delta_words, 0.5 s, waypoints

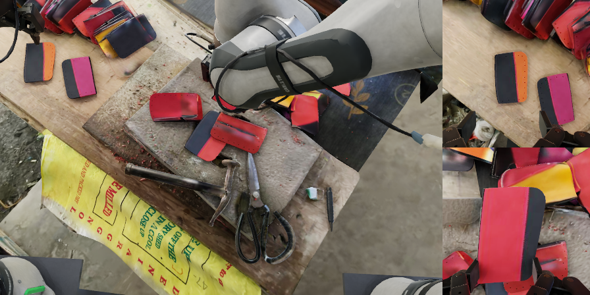R 49 774 413, 0 100 -5, 84 -3 -54, 67. L -416 752 536, 0 100 -1, 100 1 7, 82. Camera 876, 3 93 37, 100 -4 0

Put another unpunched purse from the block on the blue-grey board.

R right 193 up 5 away 76 tipaway 2 ccw 1 tipright 1 close 20 L right 0 open 1
